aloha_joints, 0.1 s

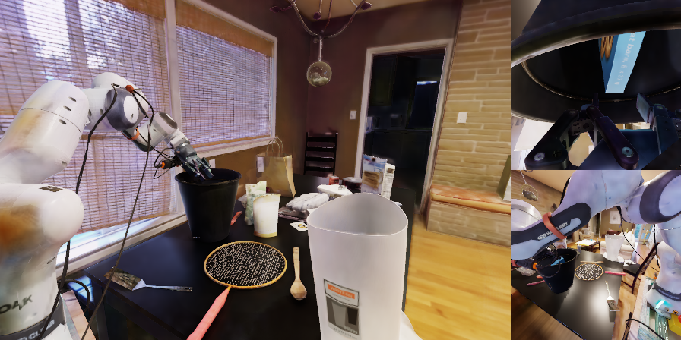R joints 43 42 -3 -69 -41 91 121, 627 304 263, 24 -68 -69, 95 31 2, 53. Camera 8 -600 539, 70 68 -22, 70 -71 1
[0.753, 0.741, -0.060, -1.200, -0.715, 1.580, 2.121, 0.60]

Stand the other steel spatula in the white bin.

[0.731, 0.449, -0.005, -1.488, -0.632, 1.621, 2.082, 0.60]
